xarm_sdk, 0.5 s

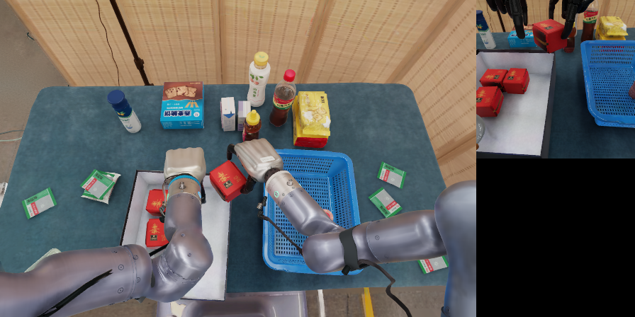R 444 -61 205, -7 60 -80, 96 26 11, 79, tips -24 77 130, -35 142 136, -34 80 85, -48 80 71, -62 79 58. L 428 27 216, -10 -18 -98, 100 -1 -10, 87, tips -5 73 137, 7 147 142, 19 78 94, 34 77 79, 51 79 68. Camera 199 -22 831, 41 -7 -91, -12 -99 2
right.set_servo_cartesian([444.0, -61.2, 205.4, 172.1, -36.3, 109.9])
right.set_gripper_position(655)
right.move_thumb(-23.9, 76.7, 129.6)
right.move_index(-35.4, 142.1, 135.6)
right.move_middle(-34.5, 80.2, 85.3)
right.move_ring(-48.3, 80.1, 71.0)
right.move_little(-61.5, 79.2, 57.6)
left.set_servo_cartesian([427.6, 26.7, 216.3, -174.3, 10.2, 90.3])
left.set_gripper_position(725)
left.move_thumb(-5.3, 72.6, 136.6)
left.move_index(7.1, 146.7, 141.7)
left.move_middle(19.2, 78.1, 94.4)
left.move_ring(34.2, 77.2, 78.9)
left.move_little(50.9, 78.9, 68.4)

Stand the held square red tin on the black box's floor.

right.set_servo_cartesian([450.4, -41.7, 186.4, 171.1, -36.4, 103.0])
right.set_gripper_position(281)
right.move_thumb(-24.0, 76.6, 129.7)
right.move_index(-35.4, 142.0, 135.6)
left.set_servo_cartesian([434.2, 9.8, 196.1, -172.9, 10.3, 102.6])
left.set_gripper_position(774)
left.move_thumb(-5.3, 72.8, 136.5)
left.move_index(7.2, 146.5, 141.8)
